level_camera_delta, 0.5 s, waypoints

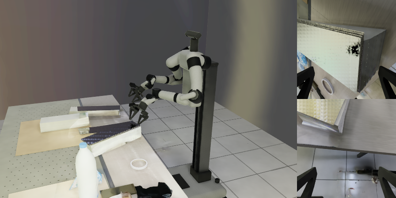R -142 779 2147, -73 67 -13, -37 -22 90, 89. L -91 766 1677, -48 76 -45, 56 65 51, 89. Base. Camera 868, 0 34 94, 100 0 0

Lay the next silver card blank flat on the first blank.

R500500500500500500499 L498505496501499499501 B500500500
